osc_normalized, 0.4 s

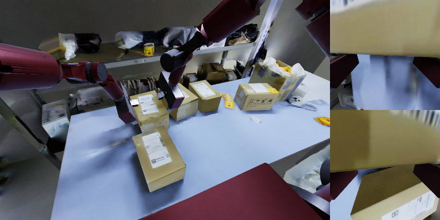R 608 -221 101, 29 15 -95, 95 3 30, 92. L 604 -57 96, 30 -25 -92, -95 -2 -30, 92. Base. Head -22 42. Camera 90 -22 556, 69 -27 -67, -37 -93 0

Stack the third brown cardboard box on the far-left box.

[-0.005, -0.003, 0.030, 0.002, 0.000, -0.005, -0.99, -0.009, -0.004, 0.030, -0.003, -0.011, -0.018, -0.99, 0.000, 0.000, 0.000, 0.000, 0.000]
